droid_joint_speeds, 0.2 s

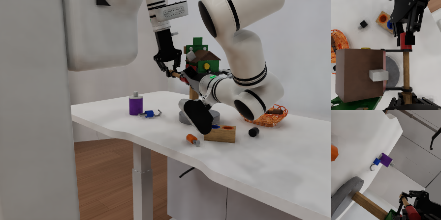R joints 5 105 -129 -49 -19 -68 -92, 300 -39 163, 43 90 0, -54 26 80, 22. L joints -55 -108 109 98 137 106 -127, 349 71 170, 23 -8 -97, -87 42 -24, 20. Camera -362 -607 282, 69 68 -24, 70 -71 0

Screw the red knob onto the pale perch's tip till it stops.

[0.11, -0.09, -0.36, 0.05, 0.47, 0.00, 1.85, 1.00, 0.00, 0.00, 0.00, 0.00, 0.00, 0.00, 0.00, 1.00]
